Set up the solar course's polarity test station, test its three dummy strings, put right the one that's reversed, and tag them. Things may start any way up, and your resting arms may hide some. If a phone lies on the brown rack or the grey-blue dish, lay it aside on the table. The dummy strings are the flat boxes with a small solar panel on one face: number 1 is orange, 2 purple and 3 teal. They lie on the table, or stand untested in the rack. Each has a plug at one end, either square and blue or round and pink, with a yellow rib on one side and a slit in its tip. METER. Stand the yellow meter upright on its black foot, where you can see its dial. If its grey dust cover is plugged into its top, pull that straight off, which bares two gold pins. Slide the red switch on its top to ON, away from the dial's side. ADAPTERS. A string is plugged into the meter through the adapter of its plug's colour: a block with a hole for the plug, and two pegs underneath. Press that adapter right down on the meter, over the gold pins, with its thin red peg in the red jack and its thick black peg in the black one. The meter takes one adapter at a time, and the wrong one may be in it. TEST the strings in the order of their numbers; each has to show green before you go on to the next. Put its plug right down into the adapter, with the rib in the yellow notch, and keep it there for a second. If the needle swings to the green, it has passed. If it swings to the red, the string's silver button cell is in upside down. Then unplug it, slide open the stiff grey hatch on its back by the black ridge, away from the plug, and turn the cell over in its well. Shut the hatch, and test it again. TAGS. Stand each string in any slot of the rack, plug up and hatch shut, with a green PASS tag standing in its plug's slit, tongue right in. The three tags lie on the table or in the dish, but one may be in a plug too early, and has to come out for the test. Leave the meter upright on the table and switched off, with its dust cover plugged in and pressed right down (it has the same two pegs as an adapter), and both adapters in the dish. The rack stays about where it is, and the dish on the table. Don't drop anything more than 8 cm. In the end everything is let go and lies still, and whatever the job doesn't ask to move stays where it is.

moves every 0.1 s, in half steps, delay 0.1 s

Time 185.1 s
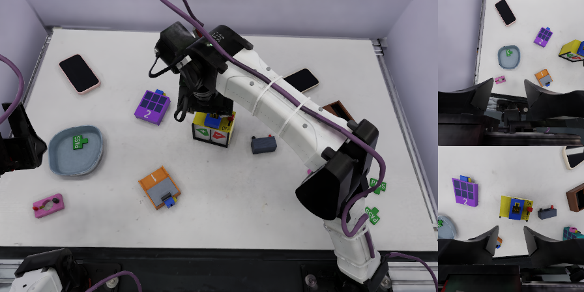C563 R492639341504589546600498495070 L415615309488572569599505512078

R364526368483388500519 L507514494493504497500
R369554389486408503514 L501510496
R372580407490426505500 L501506498
R395602433492452504500
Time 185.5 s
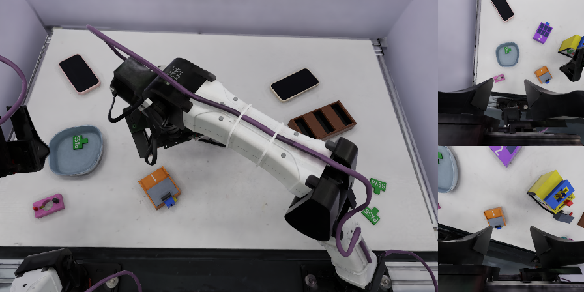C563 R474642320485593535590498544095 L416616308491574566599504510078

R416610451495470502500
R446588473497484503500
R464564487497490503500
R475532497500494506500
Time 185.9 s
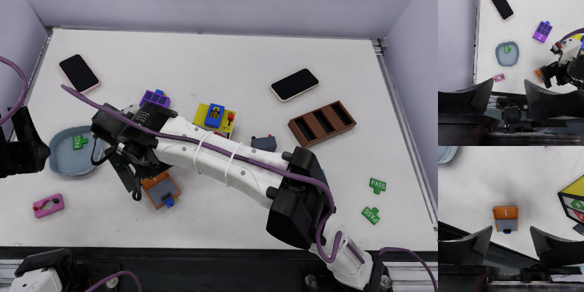C563 R465659310485595528582497557095 L416617307491575566599504510078

R478512500500494506500
R480504501500494506500
R480498501500494506500
R480498501500494506500
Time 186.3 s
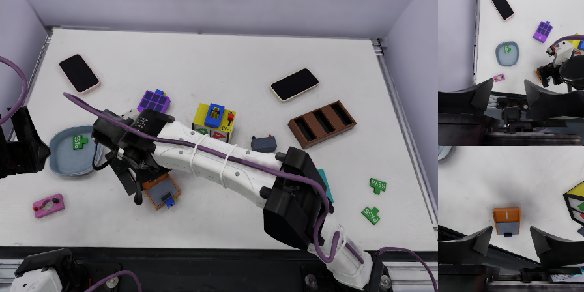C563 R465662310484595528582497557095 L416617307491575566599504510078

R480498501500494506500
R483498500500494506500
R485494501500496504500
R489492502
R490492503
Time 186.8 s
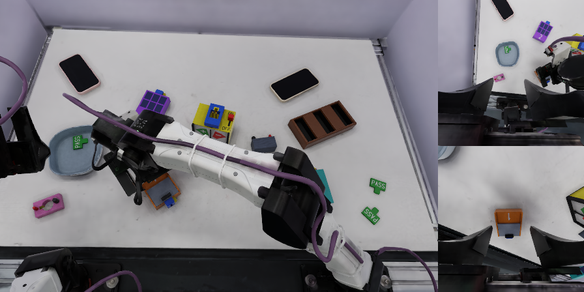C563 R463662310482595527581498559095 L416617307491575566599504510078

R497496501
hold
R504502500
R504502500
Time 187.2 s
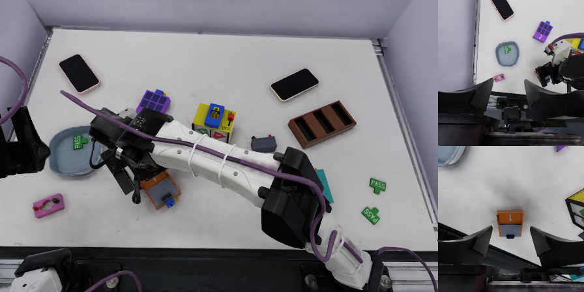C563 R462662311481594527581499559095 L416617307491575566599504510078

R504502500
R503502497
R503502497
R503500499
R504500500
R504500500
R497510503501500503500
R490520505
R487532506502500505500
R486542503
R490550503
R490548503
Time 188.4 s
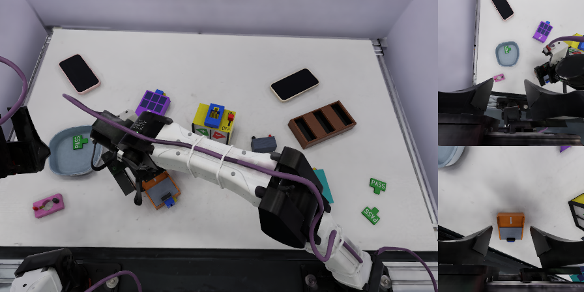C563 R461665311480594528581500559095 L416617307491575566599504510078

R492546504499500502500
R497544503
R497534501
R498524499
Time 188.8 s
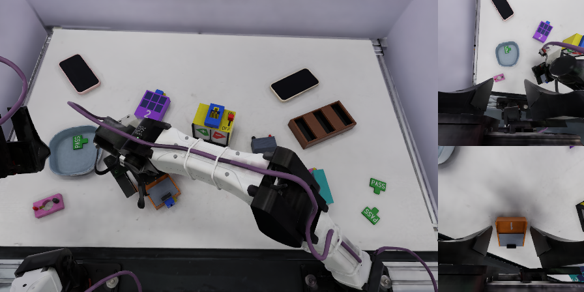C563 R461670311480594528581500559095 L416617307491575566599504510078

R496514499
R496512499
R498512499500498500460
R499512497498498499460
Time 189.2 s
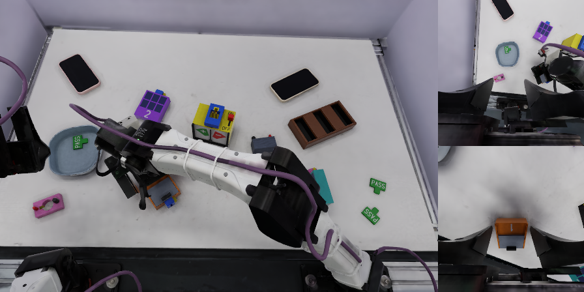C563 R460671311480594528581500559089 L416617308491575566599504510078

R501510498498498499460
R501510498498498499460
R501510498498498499460
R501510498500498500460
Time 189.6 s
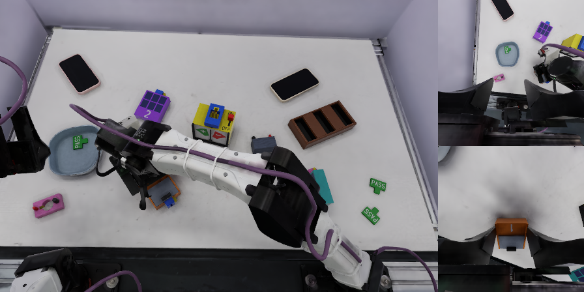C563 R460671311480594528581500559072 L416617308491574566599504510078

R501510498
R501510498
R501510498
R500510500
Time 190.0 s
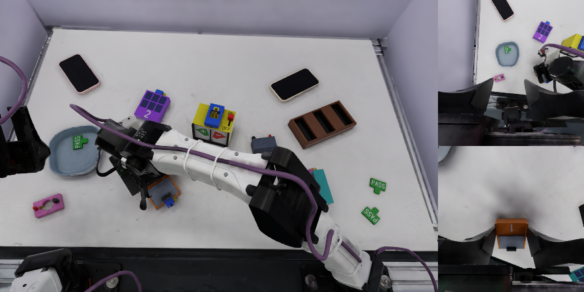C563 R460671311480594528581500559072 L416617308491574566599504510078

R502510501
R502510501
R502510501
R501510498
R501510498
R501510498
R502510501
R502510501
R502510501
R501510498
R500510500
R500510500
R502510501
R508494496498500495490
R514480490496498492490
R503454493494494500490 L502502501501498498500
R492428493493492506490 L504502500500498496500
R440382529504480546490 L521500512494494481500
R390342566517472585490 L537494527489492466500
R392322590528464607490 L563488554473488441500
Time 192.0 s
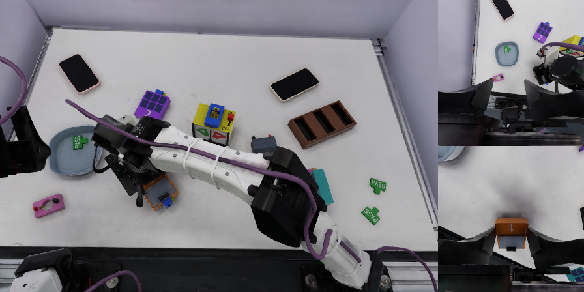C563 R457668310473594523576506564072 L417617308491575565599501512078

R407292606540462622490 L585476575463486422500
R440274597553458620490 L600474582450480411508
R456266582564454620490 L607480574441474405508
R483272556576452612490 L607486555433470406510
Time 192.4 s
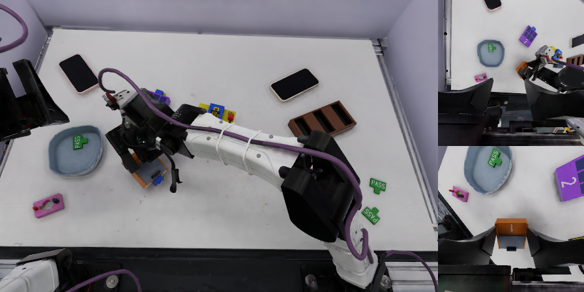C563 R452657322435572524559529575072 L425616322512585551593473524082

R504276536582452606490 L607482540430466408500
R530288516586456596490 L603486528425462414505
R549294506589460589490 L601494521419460419500
R555314495583468576490 L599504509415458423506
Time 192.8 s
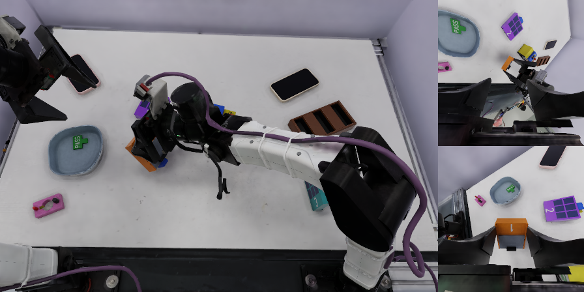C563 R458645326410538522533526591072 L437616334540587529571451551090

R556334487575474562490 L597508502412458427500
R544362486557482547490 L596518489409456434500
R534388489542488535490 L594524482405456439500
R518400496533492527490 L592540470409460447500
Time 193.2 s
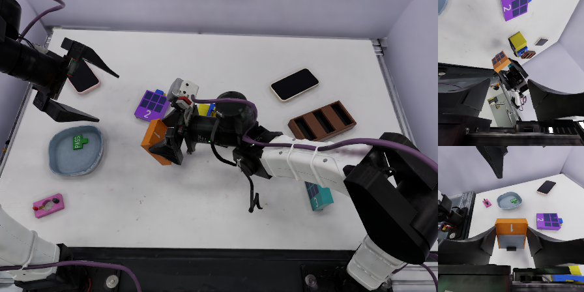C563 R467638324403514518520510598072 L448621337562578508543458580095

R510410502526496522490 L588554469413464453500
R505414504523498519490 L581558466429472463500
R505416504519500518490 L575552466445480471500
R504418506517500517490 L563536468461488479500
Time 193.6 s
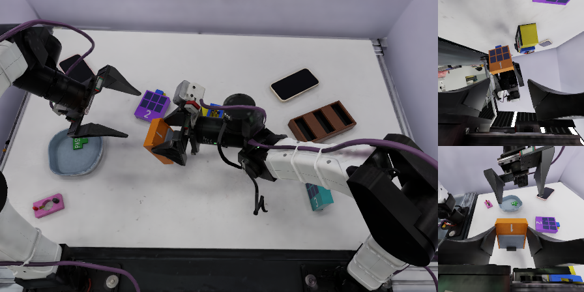C563 R468636323402510516517506598072 L459632333575566492523486596095

R504420506517500517490 L553522467471494485500
R504426506515500516490 L538502478481498489500
R502444505512500513490 L525490484487498489500
R500472504506500507490 L518480487491498490500
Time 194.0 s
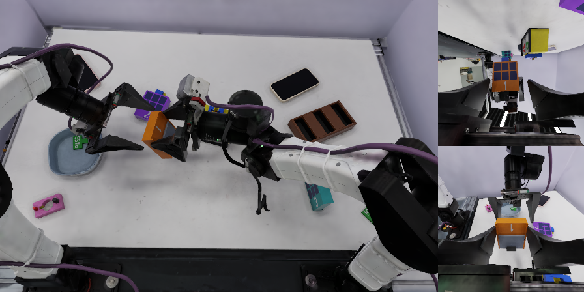C563 R469628324401503516516501599072 L465638330577562487520496598095

R497494503 L514480486491500490500
R497504503 L515480484488500491500
R497504503 L515480482488500491500
R497504503 L513482482488500491500
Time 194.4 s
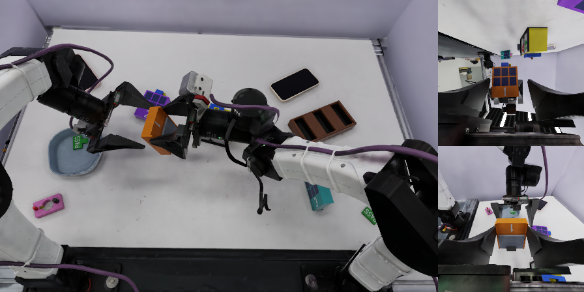C563 R469626324401500516516499599072 L466638330578562487519496598095

R497504503 L510484485489500494500
R497504503 L505488487493500495500
R499504504 L501494492
R499508502 L500496496
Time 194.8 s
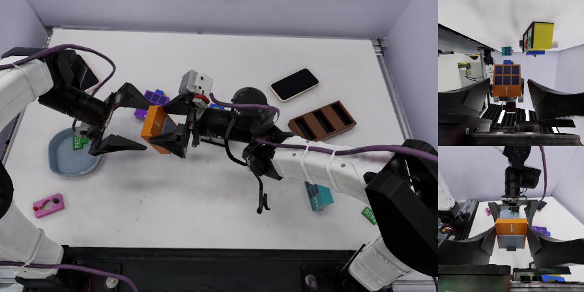C563 R469625324401499516516498599072 L467636328580558485519500598095

R499512502
R499512502
R499512502
R499510502
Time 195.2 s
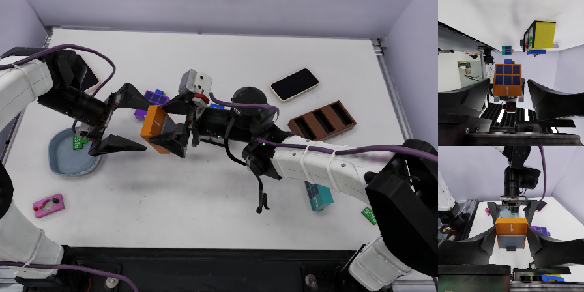C563 R469625324401500516516498599072 L468636328580558484519500598095

R499508502
R499508502
R499506502 L499504502
hold
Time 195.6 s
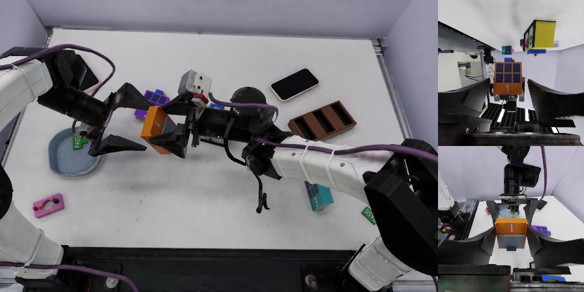C563 R469626324401501516516499599072 L468636328580558484519500598095

hold
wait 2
L510510508504498501500
L518520513504496500500
L530528511505496498500
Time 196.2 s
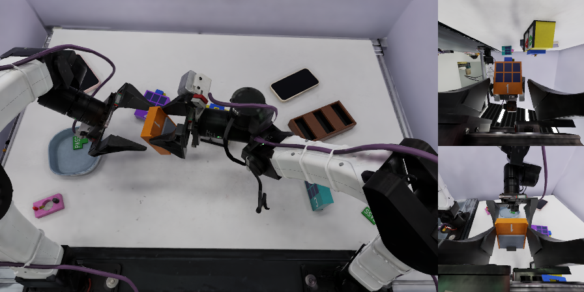C563 R469626324401501516516499599072 L468636328580558485519500598095

L535528509505496498500
L537526505506498496500
L537522503504498495500
L532516501
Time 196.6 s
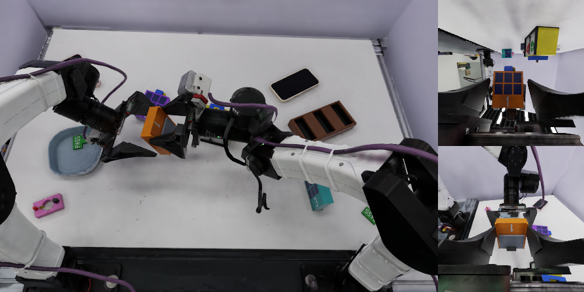C563 R469626324401501516516499599072 L473642327580558484519501598095

L527512497501500496500
L519502501
L511496506
L506494507
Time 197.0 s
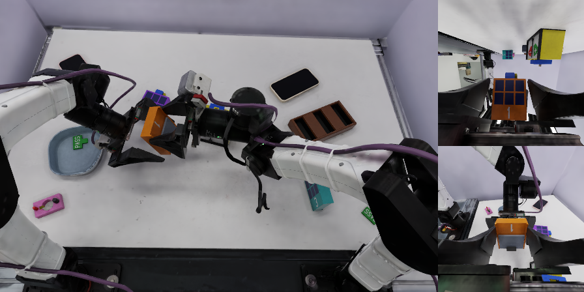C563 R469626324401501516516499599072 L476645325580558483520501598095

L504494506
L504492506501498496460
L505492504501498496460
L503494503501498496460
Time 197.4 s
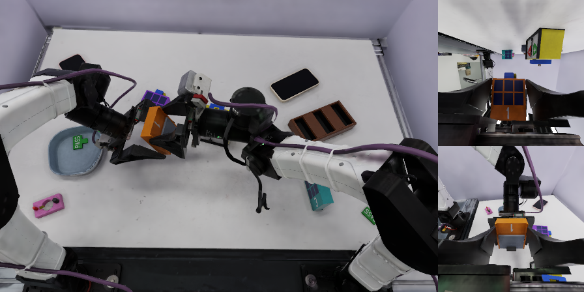C563 R469626324401501516516500599072 L476645326580558484519501598078

L504494501503500497460
L503494503501500496460
L503494503501500498460
L504494501
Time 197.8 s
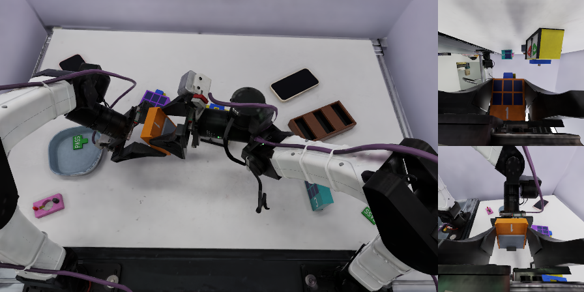C563 R469626324401501515515500599072 L476645326580558484519501598072

L504494501
L504494501
L504494501
L504494501
L502494501
L502494501
L501494503
L503494503
L501496503
L501496503
L501496503
L501496503
L501496503
L501496503
L501496503
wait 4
R501502498498502499524
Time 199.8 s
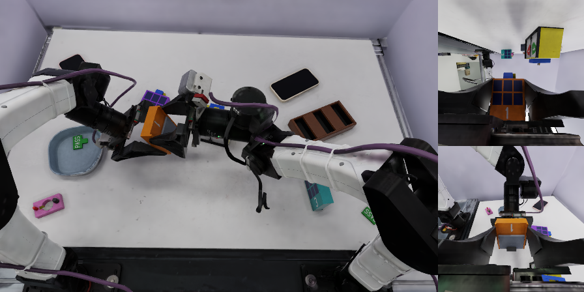C563 R469626324401500515515499599072 L476644326580557485519500598072

R501502498498502499524
R501502498498502499523
R499504491 L496508499
R500504489498494499500 L492514499502500507490
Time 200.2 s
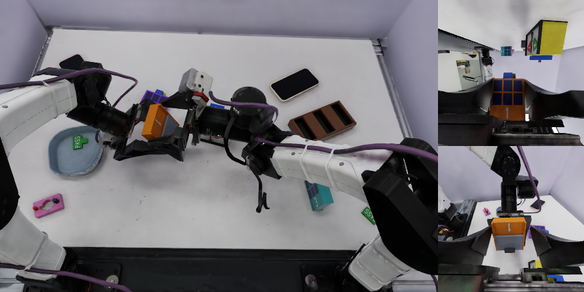C563 R469626326402500519519499598095 L478642326582554484519500598072

R500504489498494499500 L490514498502500507490
R500502489498494499500 L490514498502500507490
R500502489 L492514499500500506490
R499502491 L493512497500500506490
R499502491 L495512496
R499502491 L495510496
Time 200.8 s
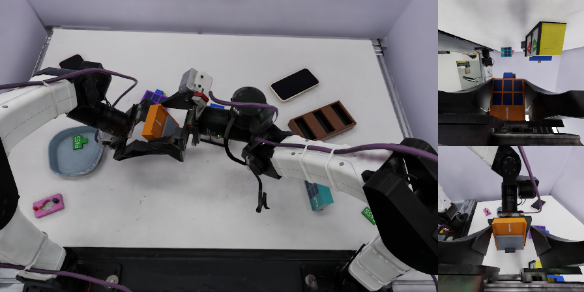C563 R469626325402500518518499598095 L478643326582556484519500598072

R515502489500496500500 L497506497
R532500489 L499504497
R555502484501496498500 L500504496
R571500486 L499502497
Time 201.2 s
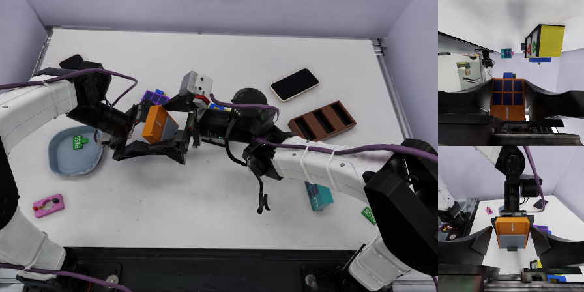C563 R470626323401501515515500599095 L477644326581557484519500598072

R595510493494506493500 L498504495497500501490
R608528496483514487500 L497504497494498504490
R640538514470538476500 L507498505491500514490
R665544532461560466500 L517492513487500523490
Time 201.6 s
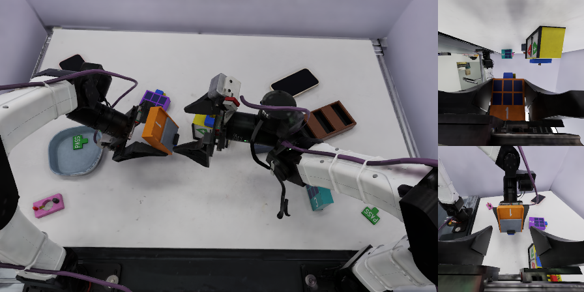C563 R484626322402503519519502598095 L477645326580558484519501598072

R682530551457580460500 L541474539487504536490
R688524564454592457500 L564462562489508547490
R675520570455588460500 L579466581490510550490
R661508577458584463500 L581480581492508550490
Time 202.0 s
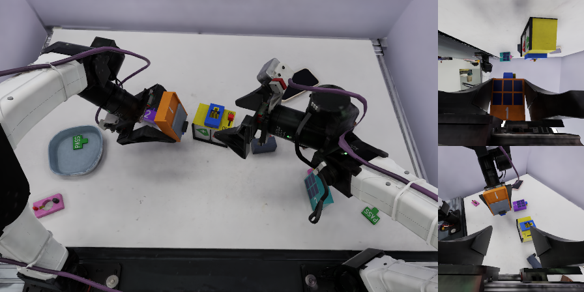C563 R508622329415519549551511585095 L484638333571569483523500597072

R632490575472566472500 L573502579497504544490
R611480567482550480500 L566514576502500535490
R583486552490532488500 L549542557502498524490
R565490544494520493500 L538560542500498517490
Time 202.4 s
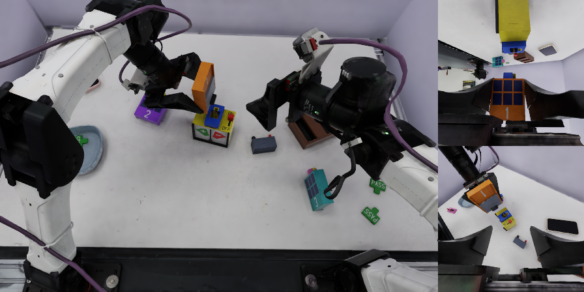C563 R526617340436533569575512564095 L498634348558580485529496596072

R538502529496510494500 L515570516493498514490
R523512519496506494500 L508564507492498510490
R510510512498502495500 L505544504495498507490
R507506511 L505534504496498505490
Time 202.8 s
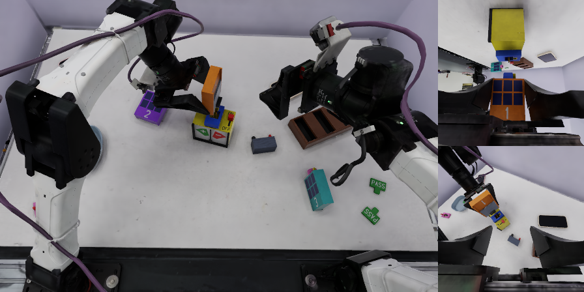C563 R531616344441534573580513559095 L500641350553583483529500596072

R507506511 L507524505
R507504511 L509516505
R505504510 L509516505
R505502508 L509518505
